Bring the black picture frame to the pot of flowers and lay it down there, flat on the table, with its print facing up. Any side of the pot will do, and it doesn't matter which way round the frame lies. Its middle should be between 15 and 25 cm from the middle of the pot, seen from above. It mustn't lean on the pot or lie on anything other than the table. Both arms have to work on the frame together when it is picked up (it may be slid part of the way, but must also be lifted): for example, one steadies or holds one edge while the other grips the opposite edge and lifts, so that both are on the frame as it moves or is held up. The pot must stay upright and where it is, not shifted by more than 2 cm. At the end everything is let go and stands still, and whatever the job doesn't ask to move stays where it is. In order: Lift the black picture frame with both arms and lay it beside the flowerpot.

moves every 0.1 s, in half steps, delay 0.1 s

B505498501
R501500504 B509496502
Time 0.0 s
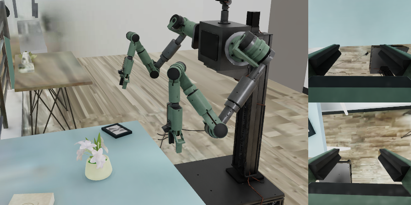C520 R449683802474596489471503596077e502666839 L525683588503600499471502596077e570658586 E500548

R501500504 B514494503
B517493503
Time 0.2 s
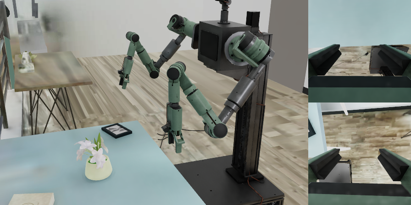C520 R448683802474596489471503596077e502666839 L524683587503600499471502596077e569658586 E500548

B518492503
B518492503
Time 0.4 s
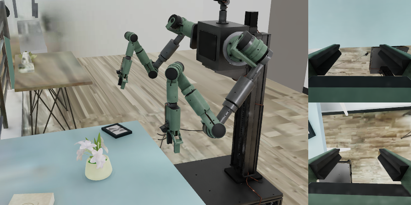C520 R446683802474596489470503595077e499666839 L522683587503600499470502595077e567658586 E500548

B518491503
B518491503
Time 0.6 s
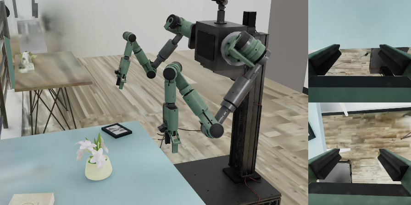C520 R443683801474596489470503595077e497666839 L520683587503600499470502595077e565658586 E500548

B518491504
B518491504
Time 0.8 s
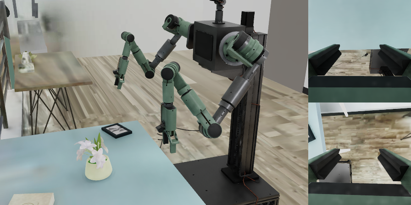C520 R440683801474596488470503595077e493666839 L517683587503600499470502595077e563658586 E500548

B519492503
B519492503
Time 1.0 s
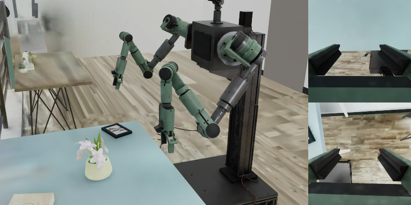C520 R438683801474596488470503595077e491666839 L516683587503600499469502595077e561658586 E500548

B519492504
B514493503
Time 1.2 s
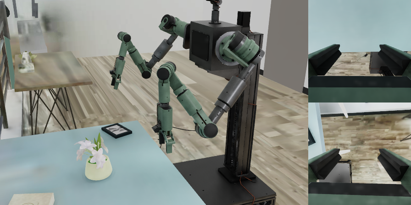C520 R435683800474596488469503595077e488666838 L514683587503600499469502595077e559658586 E500548

B509495502
B505497501
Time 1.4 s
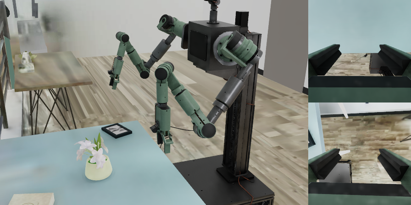C520 R433683800474596488469503595077e486666838 L512683587503600499469502595077e557658586 E500548

hold
hold
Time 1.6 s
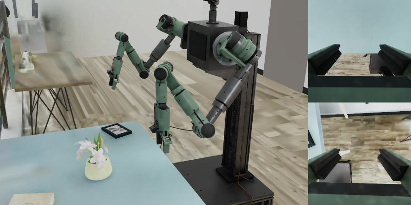C520 R432683800474596488469503595077e485666838 L511683587503600499469502595077e557658586 E500548

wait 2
L490502509500504500500e495498502
L461506537501516503500e482494509
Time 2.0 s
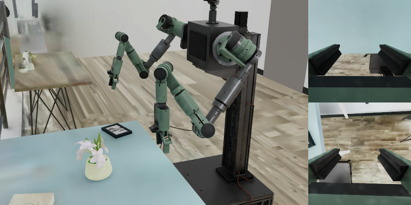C520 R432683800474596488469503595077e485666838 L511683587503600499469502595077e556658586 E500548

L427510574504530506500e465488520
L402514614508544507500e449482529
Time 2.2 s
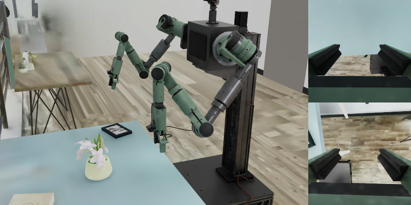C520 R432683799474596488469503595077e484666838 L504685595501600500480500598077e553657588 E500548

L389520650507554509500e438476537
L388524677507558509500e433470546
